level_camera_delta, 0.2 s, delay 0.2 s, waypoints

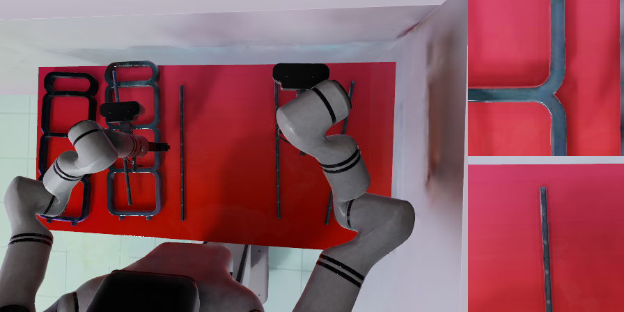R 66 693 65, 0 100 1, 100 0 -4, 41. L -323 792 27, 1 100 0, 100 -1 2, 28. Camera 858, -12 99 0, 99 12 0

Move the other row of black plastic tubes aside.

R500500500500500500501 L386483531499490501499
